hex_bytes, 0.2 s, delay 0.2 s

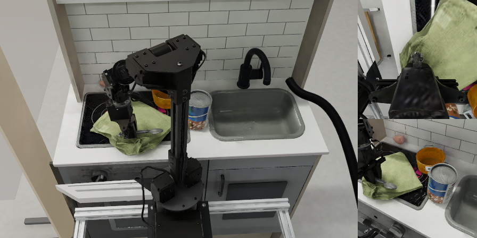R -112 652 559, 12 99 -10, 2 10 100, 13. Camera 697, 0 74 68, 100 0 0

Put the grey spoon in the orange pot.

8068047FA800800800F7A
